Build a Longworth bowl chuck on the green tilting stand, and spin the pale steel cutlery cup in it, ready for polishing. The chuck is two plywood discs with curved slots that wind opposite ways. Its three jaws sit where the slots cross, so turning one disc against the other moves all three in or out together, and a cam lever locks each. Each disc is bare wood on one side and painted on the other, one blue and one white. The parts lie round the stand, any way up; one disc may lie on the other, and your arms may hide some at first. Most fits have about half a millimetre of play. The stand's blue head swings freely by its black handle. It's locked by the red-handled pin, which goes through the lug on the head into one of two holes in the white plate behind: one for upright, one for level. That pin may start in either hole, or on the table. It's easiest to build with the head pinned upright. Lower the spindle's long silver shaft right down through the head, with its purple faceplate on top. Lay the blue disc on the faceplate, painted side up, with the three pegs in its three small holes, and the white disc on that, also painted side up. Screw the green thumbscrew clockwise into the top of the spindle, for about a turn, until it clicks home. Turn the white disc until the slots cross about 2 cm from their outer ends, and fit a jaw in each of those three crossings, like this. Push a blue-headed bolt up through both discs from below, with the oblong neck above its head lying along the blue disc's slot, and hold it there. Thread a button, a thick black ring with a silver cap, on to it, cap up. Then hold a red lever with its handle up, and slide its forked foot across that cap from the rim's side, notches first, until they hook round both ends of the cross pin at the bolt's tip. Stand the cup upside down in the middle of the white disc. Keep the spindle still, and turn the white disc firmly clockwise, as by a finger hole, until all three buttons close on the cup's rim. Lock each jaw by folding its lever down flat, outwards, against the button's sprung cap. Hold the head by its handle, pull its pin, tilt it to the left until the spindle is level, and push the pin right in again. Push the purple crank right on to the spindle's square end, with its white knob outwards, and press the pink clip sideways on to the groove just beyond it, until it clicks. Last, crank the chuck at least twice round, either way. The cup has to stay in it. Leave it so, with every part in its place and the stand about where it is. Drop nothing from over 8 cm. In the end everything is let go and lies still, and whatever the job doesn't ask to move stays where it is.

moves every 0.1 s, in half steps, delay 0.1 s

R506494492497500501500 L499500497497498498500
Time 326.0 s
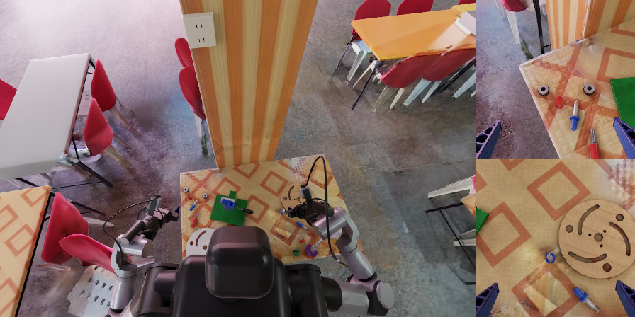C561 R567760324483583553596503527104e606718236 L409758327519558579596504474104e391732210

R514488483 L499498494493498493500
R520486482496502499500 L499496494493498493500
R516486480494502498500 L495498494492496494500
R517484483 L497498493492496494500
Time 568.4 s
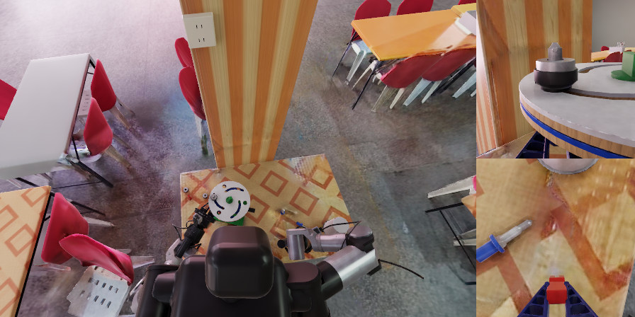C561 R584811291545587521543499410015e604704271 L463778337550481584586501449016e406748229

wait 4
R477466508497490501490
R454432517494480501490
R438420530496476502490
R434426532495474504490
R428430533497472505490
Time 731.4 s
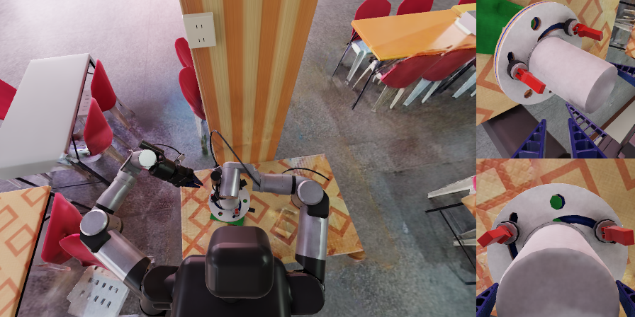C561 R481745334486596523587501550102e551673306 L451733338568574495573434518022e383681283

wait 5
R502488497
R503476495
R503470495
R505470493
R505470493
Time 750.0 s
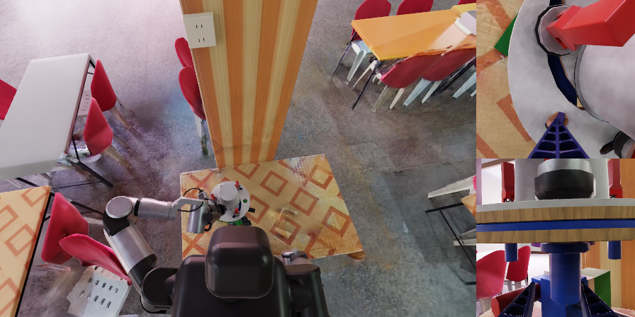C561 R484784325454463581586502550040e551752256 L471771316515594531584471546000e396686295

L520502489500474500500
L521498490501474498500
L520498492501478498500
L517498493500482500500
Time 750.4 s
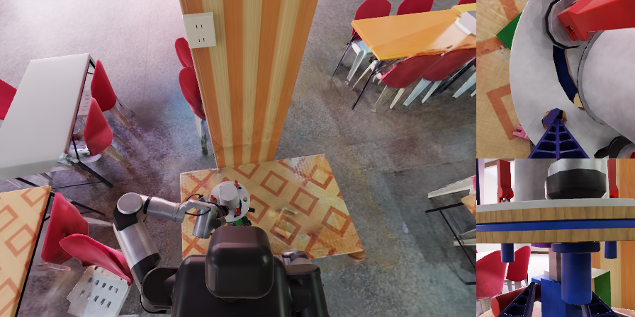C561 R484784325454463581586502550040e551752256 L474772314509594534573471562000e402689298

L515500496500484500500
L508500498500492500500
L507500500500492500500
L510500500500488500500
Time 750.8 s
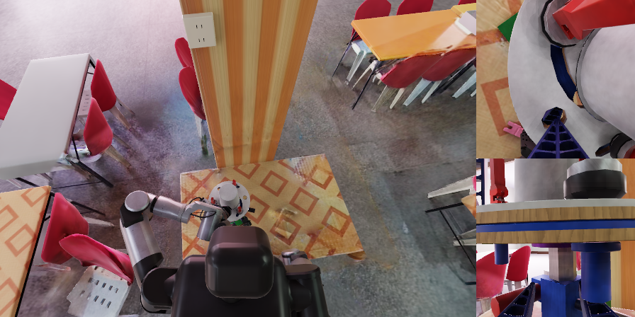C561 R484784325454463581586502550040e551752256 L476772313506594534567471568000e407691301

L514500497501486498500
L511498498501486498500
L507500500500494500500
L504500501
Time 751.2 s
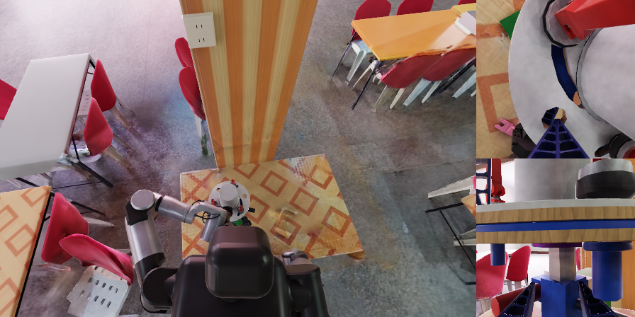C561 R484784325454463581586502550040e551752256 L478772313503594535562470573000e410692302

hold
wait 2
R497496508500506500500 L497498501500504500500
R493492514500512500500 L494498501498506499500
R491492513500512500500 L494498501498506499500
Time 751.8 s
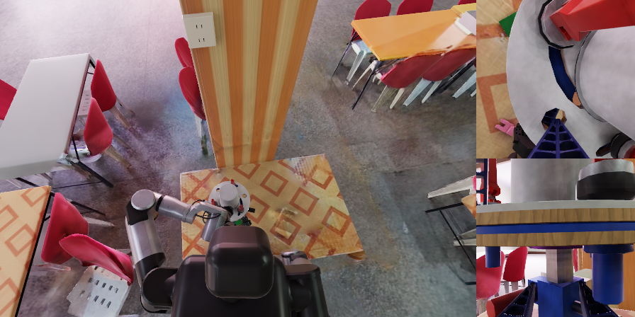C561 R483783327457463582588502547040e550752256 L477771313504594535563471571000e409692302

R494496513500510500500 L494500501500508500500
R496496512501510498500 L496500499500508500500
R495494511501510498500 L496500499
R497498505 L496502499
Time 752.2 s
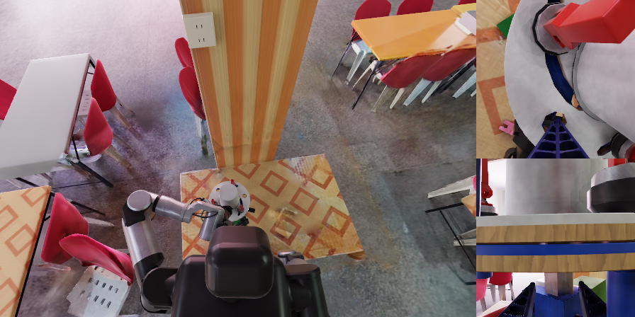C561 R482782329463463585592501540040e546752255 L477771314506594535567470569000e407691301

R497498505
R498498506500504500500
R497496508
R495496507500504500500
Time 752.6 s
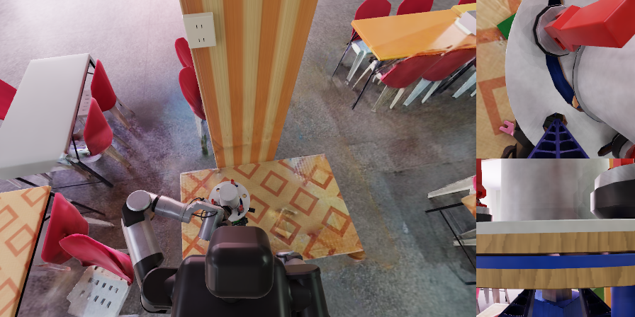C561 R482781330465462586592501538040e544752255 L476771314506594535567470569000e407691301

R497498508
R495498507500504500500
R497498508
R495498507498504499500
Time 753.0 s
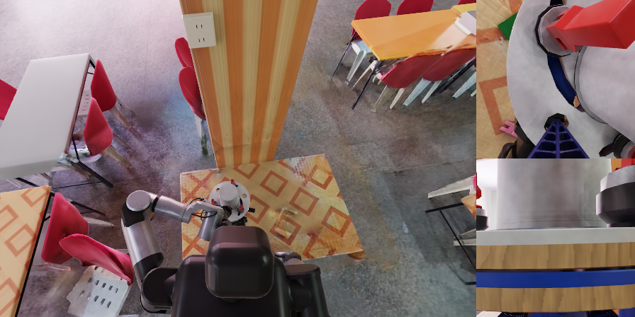C561 R481781332468462587594501535040e542752255 L476771314506594535567471569000e407691301

R498498506
R495496504
R497498505500502500500
R497498508500504500500
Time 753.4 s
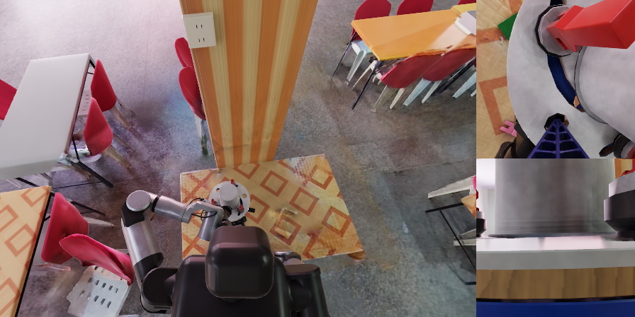C561 R481780333469463588594501534040e542752256 L476771314506594535567471569000e407691301

R495496507
R498498503
R498498503
R498500503
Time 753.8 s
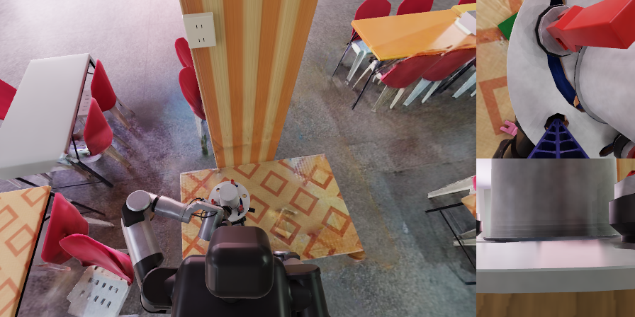C561 R481780334471463588595502532040e540752256 L476771314506594535567471569000e407691301

R498500503501502498460
R497500501501502498460
R498498499500500500474
R498500499500500500474
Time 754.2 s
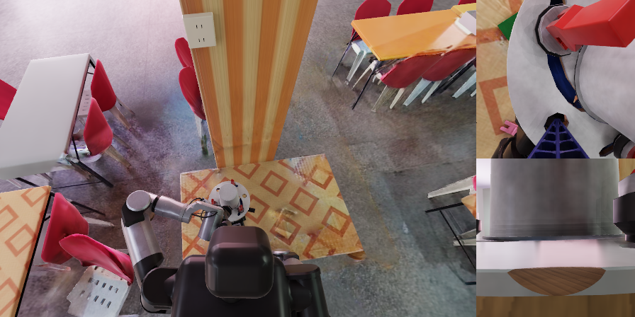C561 R481780335471463588595501532027e539752256 L476771314506594535567471569000e407691301

R498500499500500500474
hold
hold
hold
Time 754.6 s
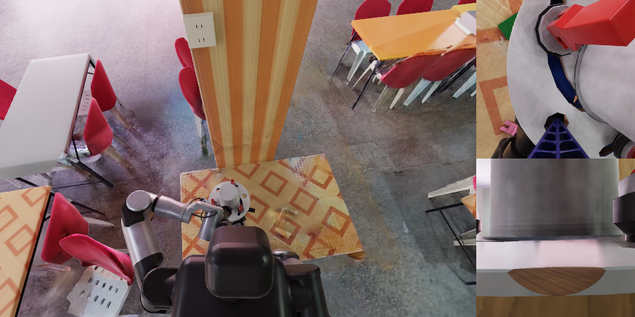C561 R481780335471463588595501531027e539752256 L476771314506594535567471569000e405690300

hold
L491500503500516500500
L481498506500530500500
L474500509500532500500
L474500509499532502500
L472502512499530502500
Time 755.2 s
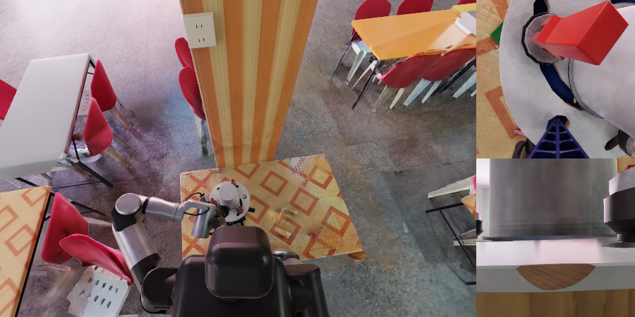C561 R480780335471463588595501531027e540752256 L473771315515594532582470549000e398687296

L473502515499528502500
L472502519499528502500
L472502522499528502500
L473502525501528503500
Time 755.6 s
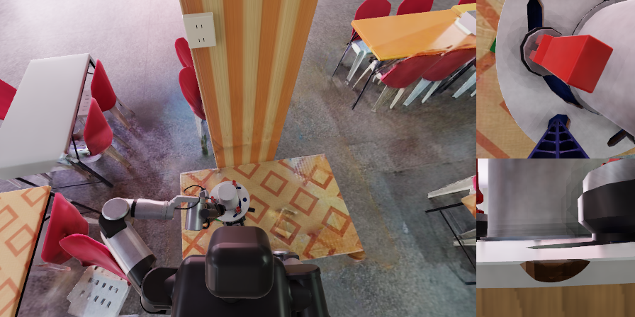C561 R480780335471463588595501532027e540752256 L469771317523594526592470527000e391684291

L476502525501528503500
L477500526501528503500
L478500528502528501500
L480500532500530500500
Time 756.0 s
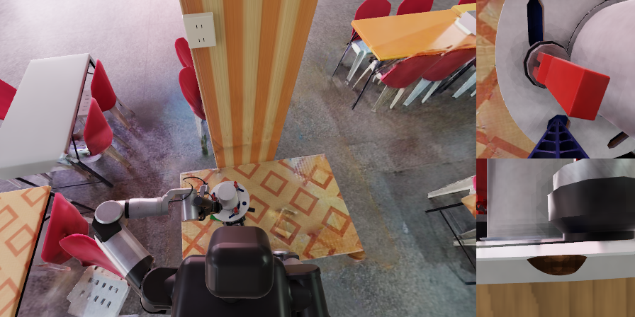C561 R480780335471463588595501532027e540752256 L466771320528594520596471504000e388682288

L480500532500530500500
L482498534502524501500
L488498528502520501500
L491498523502516501500
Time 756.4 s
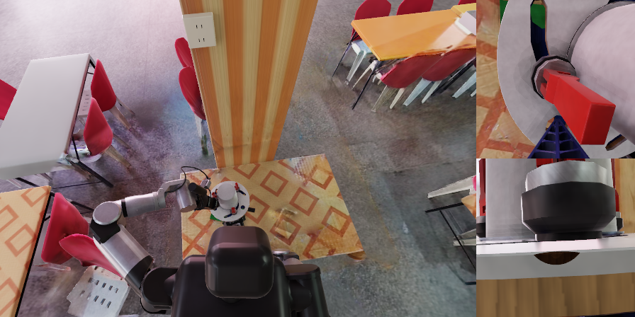C561 R480780335471463588595501532027e540752256 L463771325531594512594471482000e388682288

L496498517502508501500
L497500515502506501500
L497500515500512500500
L496498519500512500500
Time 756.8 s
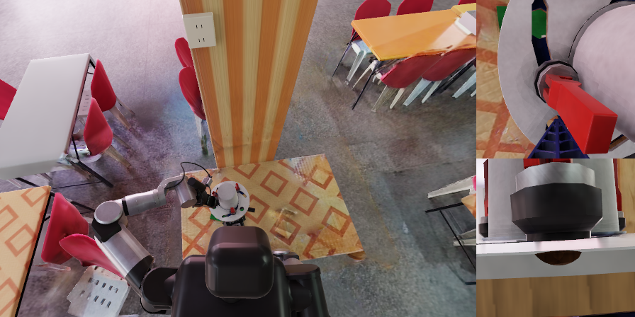C561 R480780335471463588595501532027e539752256 L463771326532594509592471475000e389682289

L494498523502510501500
L493498524504510501500
L494498523504504501500
L496496519
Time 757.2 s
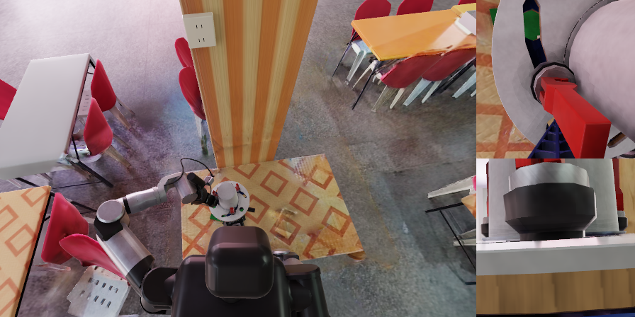C561 R480780335471463588595501532028e539752256 L462771327532594506590471468000e390683290

L496496517
L496498517
L496498517
L496496517
L496496517
L496498517
R502500501500500500514 L500496507503484499500
R502498501500500500512 L501496498503470499500
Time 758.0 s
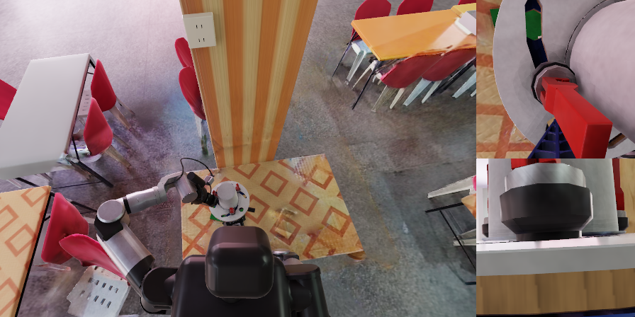C561 R480780335471463588595501531033e540752256 L462771327532594510593471476000e389682289

R502502494500496500509 L499486497502480501500
R504506488500492500500 L500476493
R504510483500490500500 L496468502500496500500
R504510483500490500500 L496468502500494500500
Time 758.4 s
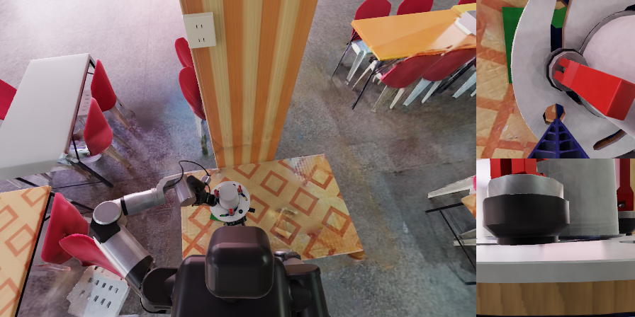C561 R481780333467462587593501536038e543752256 L461767327530595511594472482000e388680288

R503508485498490499500 L497470501498494499500
R503508485498492499500 L497470501498494499500
R502508487500492500500 L496472502
R504510481498490499500 L501474506498490499500
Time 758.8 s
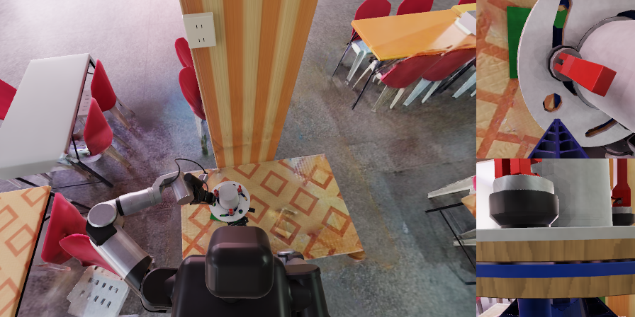C561 R482781330462462585591502542038e547752256 L460762327530595512595471486000e387677287

R509512477499488497500 L504474508496484499500
R507512473498486499500 L506472509496482499500
R508510474498486499500 L505474511496482499500
R510508475497486498500 L506478509496484499500
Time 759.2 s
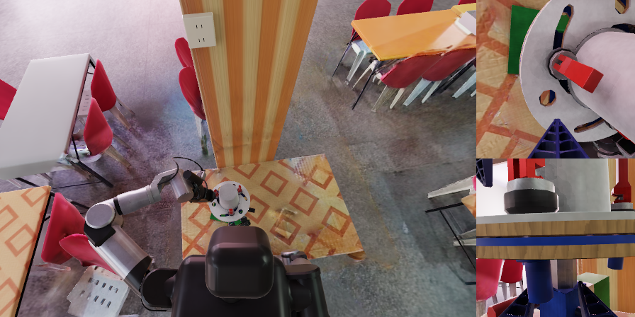C561 R484783324453463580586501551038e554752256 L461757328529595512596471501000e388675287

R508506474495488497500 L505478511497484498500
R509504472493490495500 L506478509497482498500
R509502472493490495500 L505480511496482499500
R511502474495490497500 L506482509496482499500
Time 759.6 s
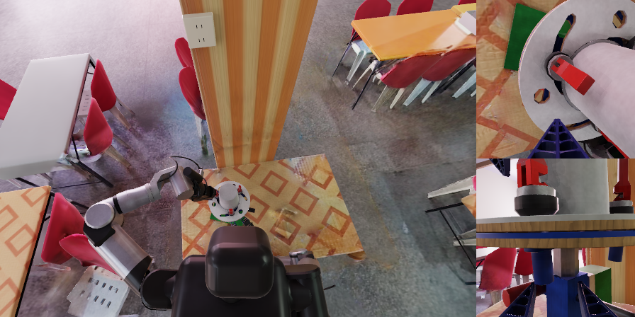C561 R487784319447467578583501556038e561750256 L461753329528595512595470513000e388674287

R509502472495490497500 L506482509496482499500
R509504472496490495500 L505482506496484499500
R510502475496490495500 L506484509496484499500
R506504485495494497500 L505490506498490499500
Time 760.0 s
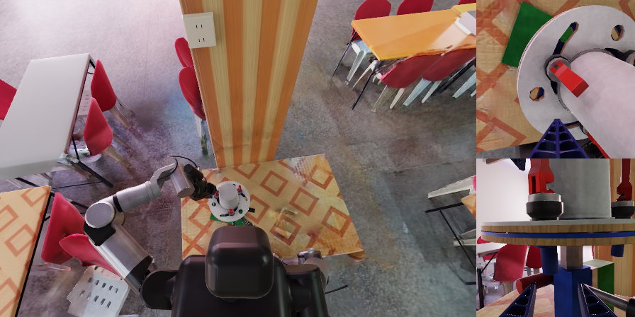C561 R489784314441471575579501562038e569748256 L462750331527596512592471526000e389673288

R505502486497496498500 L505490506498490499500
R504502483497494498500 L505490503497488498500
R508504481496492495500 L505488503497488498500
R507502483496494495500 L504490505497488501500
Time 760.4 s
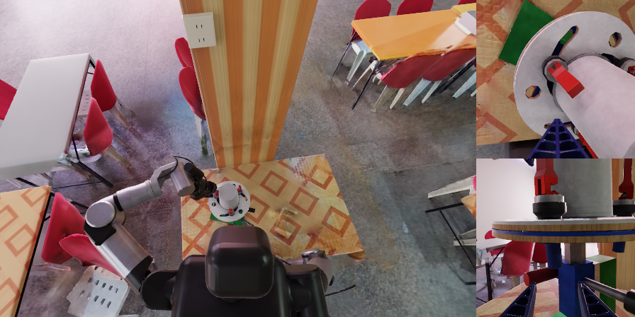C561 R491784311438474574576501565038e573746256 L462749331527596513589471534000e390672288

R506502485497494498500 L504490508497490501500
R505502486497494498500 L504492505498492499500
R504502491 L503494502498494499500
R499502497 L505492503497488498500
